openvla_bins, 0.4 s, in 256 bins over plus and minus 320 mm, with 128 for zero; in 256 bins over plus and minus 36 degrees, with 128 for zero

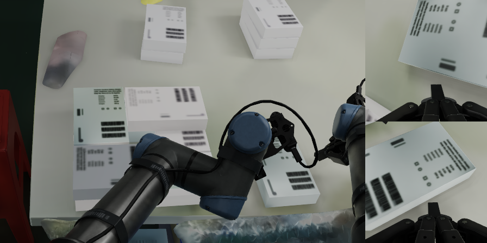R 335 82 1220, -65 41 64, 31 -63 71, 0. L 155 86 1181, 12 22 97, 41 88 -25, 1. Camera 924, 11 -72 -69

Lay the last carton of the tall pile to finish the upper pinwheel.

126 131 131 128 128 128 0 128 132 132 128 128 128 1
